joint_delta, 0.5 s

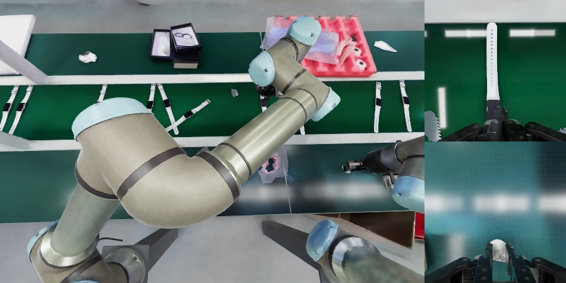R joints 51 -98 144 -136 -90 -38, 326 -465 41, 0 0 -100, 0 100 0, 18. L joints 39 -38 51 -104 -90 -50, 622 -169 72, 0 1 -100, -1 100 1, 0. Camera 229 78 709, 31 -2 -95, -3 -100 2

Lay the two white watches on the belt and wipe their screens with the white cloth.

R526489464545500525482 L499497509488500505499
